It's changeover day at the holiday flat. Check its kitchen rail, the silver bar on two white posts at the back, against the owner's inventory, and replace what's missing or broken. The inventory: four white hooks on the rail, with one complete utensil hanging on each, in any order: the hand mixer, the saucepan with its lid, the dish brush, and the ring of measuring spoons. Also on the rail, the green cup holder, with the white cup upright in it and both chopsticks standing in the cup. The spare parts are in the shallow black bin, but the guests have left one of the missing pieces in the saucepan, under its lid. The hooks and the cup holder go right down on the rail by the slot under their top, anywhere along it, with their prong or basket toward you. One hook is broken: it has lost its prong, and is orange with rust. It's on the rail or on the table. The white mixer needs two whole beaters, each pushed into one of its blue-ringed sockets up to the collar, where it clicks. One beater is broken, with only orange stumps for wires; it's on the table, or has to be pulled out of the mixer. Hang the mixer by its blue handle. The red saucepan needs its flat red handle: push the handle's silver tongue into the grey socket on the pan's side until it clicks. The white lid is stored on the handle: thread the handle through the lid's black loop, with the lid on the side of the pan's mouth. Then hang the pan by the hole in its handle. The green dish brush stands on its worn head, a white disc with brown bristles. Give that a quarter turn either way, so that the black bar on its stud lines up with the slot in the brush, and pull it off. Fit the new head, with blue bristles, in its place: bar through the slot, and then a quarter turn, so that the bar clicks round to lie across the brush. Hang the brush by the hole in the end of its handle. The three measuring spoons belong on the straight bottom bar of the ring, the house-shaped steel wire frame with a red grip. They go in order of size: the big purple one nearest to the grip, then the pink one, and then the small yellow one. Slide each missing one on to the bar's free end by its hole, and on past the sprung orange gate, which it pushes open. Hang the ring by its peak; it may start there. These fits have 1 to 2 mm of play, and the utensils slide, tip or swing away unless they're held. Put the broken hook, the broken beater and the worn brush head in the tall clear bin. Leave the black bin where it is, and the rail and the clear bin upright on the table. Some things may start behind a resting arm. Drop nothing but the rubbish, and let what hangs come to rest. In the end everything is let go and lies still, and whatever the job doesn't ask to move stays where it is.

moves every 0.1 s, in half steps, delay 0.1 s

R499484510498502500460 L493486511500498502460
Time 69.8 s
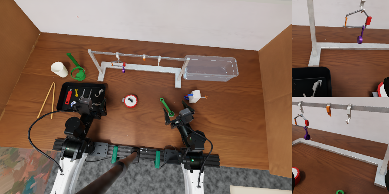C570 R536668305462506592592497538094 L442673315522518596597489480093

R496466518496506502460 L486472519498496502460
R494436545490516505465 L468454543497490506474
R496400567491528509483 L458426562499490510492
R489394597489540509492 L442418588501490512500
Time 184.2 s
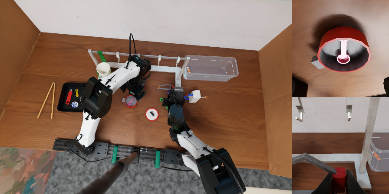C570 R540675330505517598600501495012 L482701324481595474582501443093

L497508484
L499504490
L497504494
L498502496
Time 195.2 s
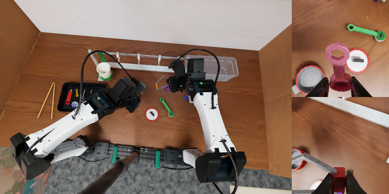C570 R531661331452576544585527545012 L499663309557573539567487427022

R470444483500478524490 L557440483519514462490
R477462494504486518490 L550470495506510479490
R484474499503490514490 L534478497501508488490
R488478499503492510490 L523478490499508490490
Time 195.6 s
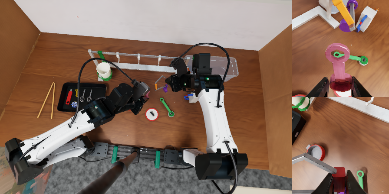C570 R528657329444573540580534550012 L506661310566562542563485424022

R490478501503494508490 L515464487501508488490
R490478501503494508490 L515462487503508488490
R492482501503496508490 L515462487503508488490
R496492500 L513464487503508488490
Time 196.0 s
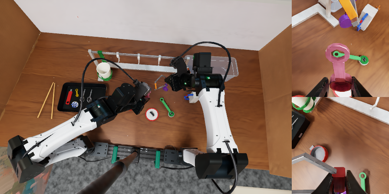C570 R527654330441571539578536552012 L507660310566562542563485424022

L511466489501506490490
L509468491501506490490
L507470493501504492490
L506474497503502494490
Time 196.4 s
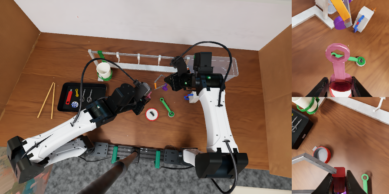C570 R526654329440570539577537553012 L507659308568560541561483423022

L504480500
L502488502
L502494502
L502496502
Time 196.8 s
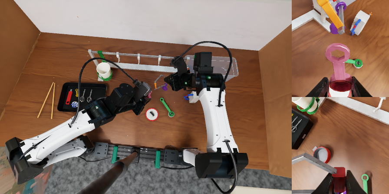C570 R527654330440570539577537553012 L508656308570559541561482422022

hold
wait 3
L507502505
L513506509
L517510512
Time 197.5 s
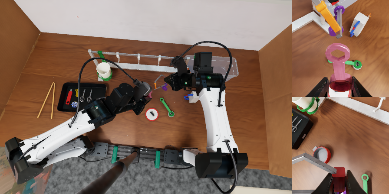C570 R527654330440570539577537553012 L509655308571557542560482422022

L519520512
L513522509
L507516505
L503512506
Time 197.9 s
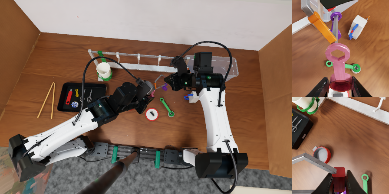C570 R527654330440570539577537553012 L511656309571557541559482422022

L501512506
L501514506
L500516504
L500514504
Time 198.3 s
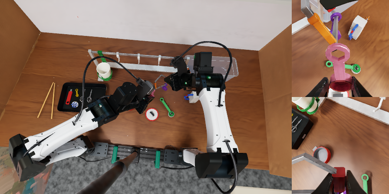C570 R527654330440570539577537553012 L512656309571557541560482422022

L498508504
L498504502
hold
hold
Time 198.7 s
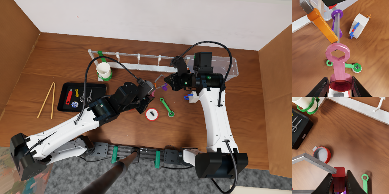C570 R527654330440570539577537553012 L512657310570558541560482422022

L500504504
L503508508
L503506506
L500504504
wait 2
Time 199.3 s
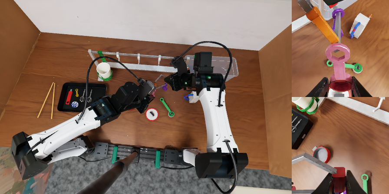C570 R527654330440570539577537552012 L512658310570558541560482422022

L500502502
L502502502
L504504504
L504504504
L504502504
L504500504
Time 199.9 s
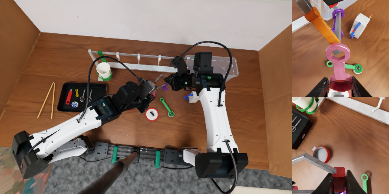C570 R527654330440570539577537552012 L513658311570558541560482422022

L505500506
L505500506
L503500506
L502500504
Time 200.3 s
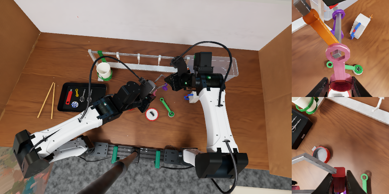C570 R527654330440570539577537552012 L514659311570558541560482422022

L502500504
hold
hold
hold
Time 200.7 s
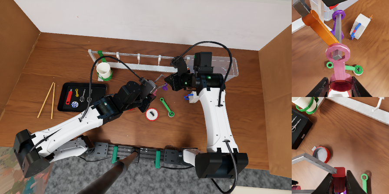C570 R527654330440570539577537552012 L514659311570558541560482422022

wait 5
L511502509
L522508518502498498490
L530512523
L530514521
L519508512
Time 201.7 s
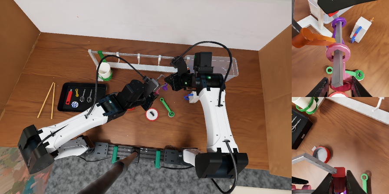C570 R527654330440570539577537552012 L519661315571558541560482422022

L510500503
hold
hold
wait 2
L500498500500500500514
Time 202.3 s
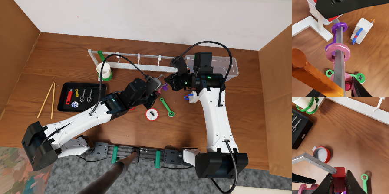C570 R527654330440570539577537552012 L519661316570558542560483422022

L500498500498500500512
L500500500498500500510
hold
L500506496
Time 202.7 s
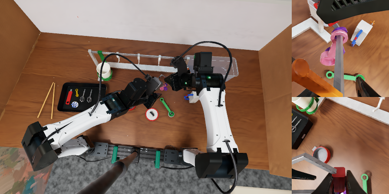C570 R527654330440570539577537552012 L520660316571557542560482422034

L498506498
L498504498
hold
L481498492
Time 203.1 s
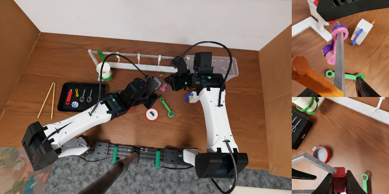C570 R527654330440570539577537552012 L520661316570558542561482422034

L460494486498498502500
L441480475
L429468468500496500500
L402488479492488503500
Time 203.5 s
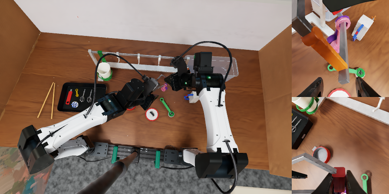C570 R527654330440570539577537552012 L513658313569559542562482424034

L381516493483480508500
L360546511473468513500
L355558515467464513500
L355562519463462513500
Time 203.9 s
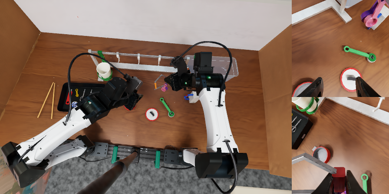C570 R527654330440570539577537552012 L491661315556570545576479438034

L357558521465464511500
L364554525465466511500
L366550527467470513500
L368550528469472513500
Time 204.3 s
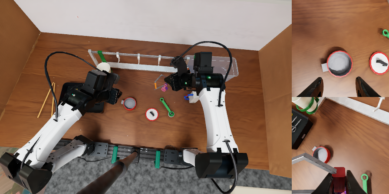C570 R527654330440570539577537552012 L464672320536585539591476467034

L367544534473472513500
L362542533473472515500
L358544533471472515500
L354546534471472517500
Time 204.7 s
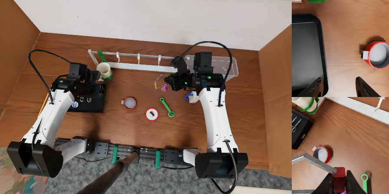C570 R527654330440570539577537552012 L440680326522594526598479494034

L348546532472470521500
L344548531470470523500
L342548529468468523500
L352552524470470523500
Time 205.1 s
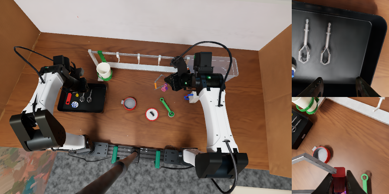C570 R527654330440570539577537552012 L412690333509599510597489521034

L365554519472472521500
L412554508481484516500
L452554500489492511500
L482534496495498507500
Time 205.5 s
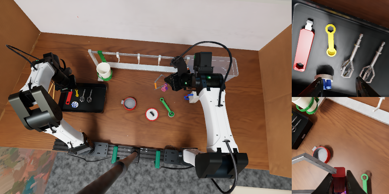C570 R527654330440570539577537552012 L398698336501600501595498530034

L491522489
L495516484
L497516484
L497516484
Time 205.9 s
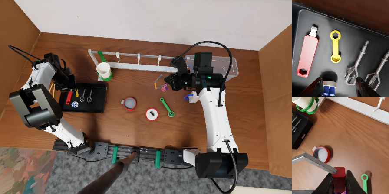C570 R527654330440570539577537552012 L398698337500600501595499530034

L497516484
L499514484
L499510488
L499506494
